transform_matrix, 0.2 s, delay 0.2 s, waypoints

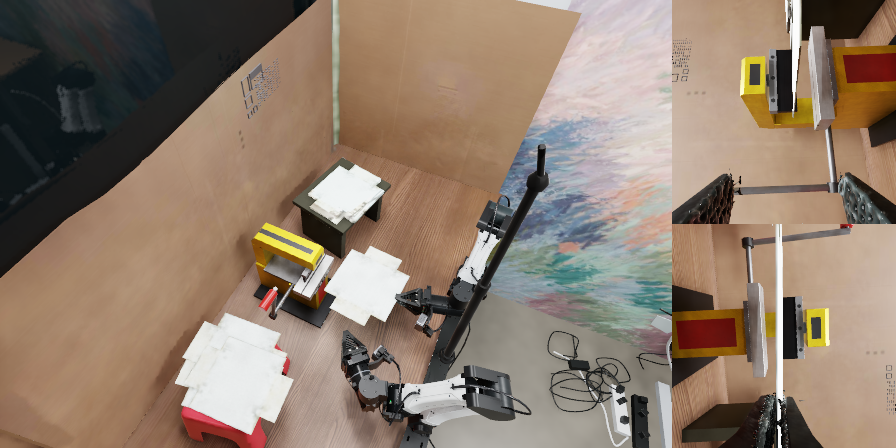R 189 -13 215, 96 28 3, -1 -5 100, 2. L 276 182 229, 71 -71 -1, 1 3 -100, 55. Camera 106 617 1367, 26 -55 -79, -90 -43 0
right matrix: -0.286 -0.013 0.958 0.189 0.957 -0.052 0.285 -0.013 0.046 0.999 0.027 0.215; gripper: 0.002
left matrix: -0.706 0.011 0.708 0.276 -0.708 0.027 -0.706 0.182 -0.027 -1.000 -0.011 0.229; gripper: 0.055

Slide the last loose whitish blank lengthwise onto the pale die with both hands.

right matrix: -0.303 -0.010 0.953 0.191 0.953 0.007 0.303 0.002 -0.009 1.000 0.007 0.199; gripper: 0.000
left matrix: -0.733 -0.016 0.680 0.255 -0.680 0.005 -0.733 0.174 0.008 -1.000 -0.015 0.217; gripper: 0.054
